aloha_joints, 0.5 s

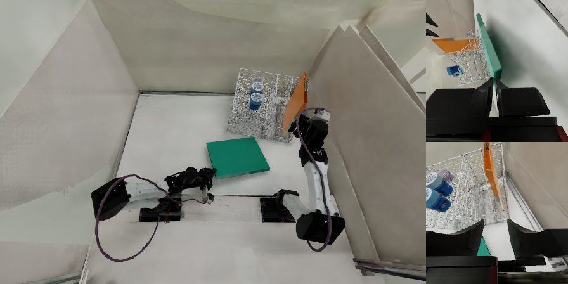R joints -11 54 49 -14 4 12, 327 -373 261, 92 -25 -31, -31 -93 -17, 59. L joints -62 58 9 23 9 87, 151 37 83, 27 -86 -43, -26 37 -89, 5. Camera -164 51 966, 49 -1 -87, 0 -100 1
[-1.086, 1.016, 0.152, 0.409, 0.152, 1.516, 0.06, -0.185, 0.939, 0.863, -0.241, 0.077, 0.207, 0.67]

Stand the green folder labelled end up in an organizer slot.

[-1.080, 0.816, 0.254, 0.295, 0.199, 1.068, 0.00, -0.189, 0.924, 1.185, -1.057, -0.085, 0.878, 0.68]
